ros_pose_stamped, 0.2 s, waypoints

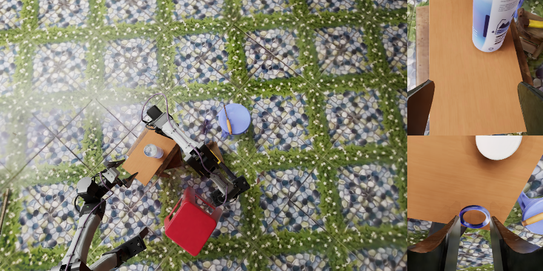R 416 -195 410, 8 9 -99, 63 -78 -2, 31. L 350 67 505, 31 -90 -32, -94 -33 1, 87. Camera 165 -240 1483, 15 -8 -99, -49 -87 0
right_pose: {position: {x: 0.4158, y: -0.1952, z: 0.4099}, orientation: {x: -0.941, y: -0.333, z: -0.054, w: 0.031}}
right_gripper: {position: 0.0308}
left_pose: {position: {x: 0.3496, y: 0.0666, z: 0.5048}, orientation: {x: 0.665, y: -0.468, z: 0.472, w: 0.342}}
left_gripper: {position: 0.0866}

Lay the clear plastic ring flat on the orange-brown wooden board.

right_pose: {position: {x: 0.4213, y: -0.1888, z: 0.4150}, orientation: {x: -0.939, y: -0.333, z: -0.075, w: 0.028}}
right_gripper: {position: 0.0262}
left_pose: {position: {x: 0.3495, y: 0.0666, z: 0.5049}, orientation: {x: 0.664, y: -0.468, z: 0.472, w: 0.342}}
